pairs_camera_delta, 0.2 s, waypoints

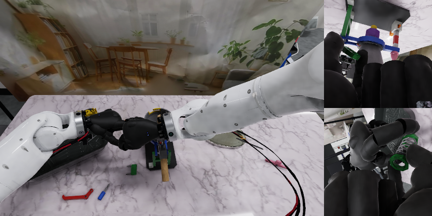R -108 96 574, -40 32 86, 91 6 40, 22, tips -16 -132 185, -1 -165 193, -24 -135 99, -2 -129 88, 10 -129 84. L -128 111 622, 58 78 24, 60 -60 53, 29, tips -16 136 198, -3 169 189, -23 135 90, -9 132 79, 7 126 76. Camera 705, 1 -68 -73

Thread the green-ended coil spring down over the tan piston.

R: position x=+0 y=+1 z=+0 rotation rx=-0.2 ry=+0.0 rz=-0.6 grip=-13 thumb thumb_x=+0 thumb_y=+0 thumb_z=+0 index index_x=+0 index_y=+0 index_z=+0 ring ring_x=+0 ring_y=+0 ring_z=+0 | L: position x=-9 y=-10 z=+0 rotation rx=-0.1 ry=+0.0 rz=+0.0 grip=+9 thumb thumb_x=-2 thumb_y=-2 thumb_z=+1 index index_x=-2 index_y=+3 index_z=+2
